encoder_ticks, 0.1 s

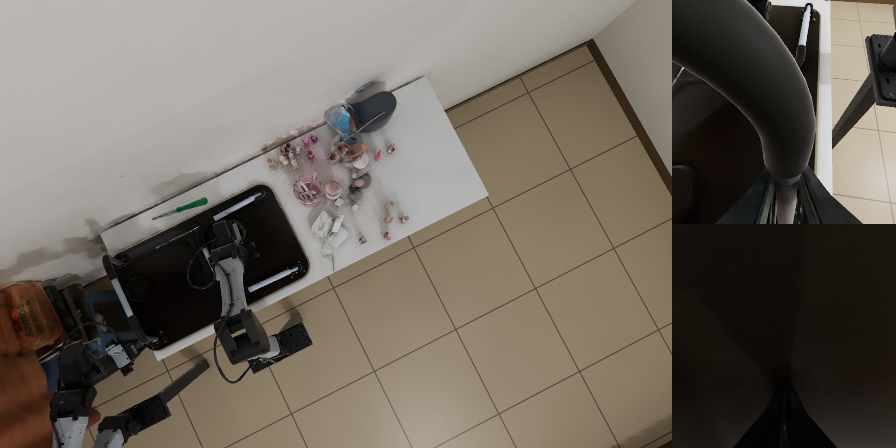R joints -6 103 64 -49 2 -7, 315 -289 23, 4 -4 -100, 1 -100 4, 0. L joints -21 63 44 -36 45 45, 202 44 169, 12 -80 -58, -99 -15 0, 16. Camera 161 -524 1466, 8 -5 -100, -44 -90 1
1980,3217,2774,1496,2069,1971,0,1804,2768,2554,1635,2557,2563,16

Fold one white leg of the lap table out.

1982,3238,2758,1493,2075,1978,0,1931,2751,2537,1552,2666,2692,13
